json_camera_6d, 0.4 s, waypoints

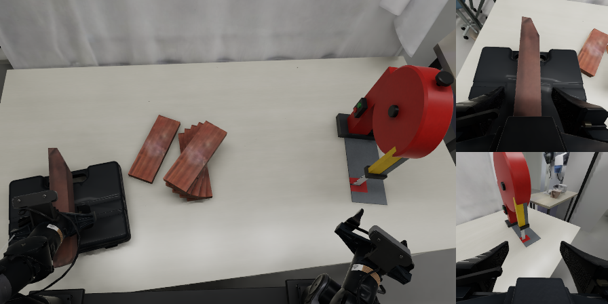R 332 171 707, 55 -48 69, 78 60 -20, 100. L -388 145 760, -25 -17 95, 96 -18 22, 91. Camera 869, 10 -44 -89
{"right": {"position": [0.332, 0.171, 0.707], "rotation": [0.312, -0.644, -0.699, 0.775, 0.598, -0.205], "gripper": 0.100}, "left": {"position": [-0.388, 0.145, 0.760], "rotation": [-0.138, -0.968, -0.208, 0.959, -0.184, 0.217], "gripper": 0.091}}

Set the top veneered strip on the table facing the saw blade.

{"right": {"position": [0.332, 0.171, 0.707], "rotation": [0.312, -0.643, -0.699, 0.775, 0.598, -0.204], "gripper": 0.100}, "left": {"position": [-0.378, 0.114, 0.713], "rotation": [-0.117, -0.978, -0.171, 0.967, -0.152, 0.206], "gripper": 0.092}}
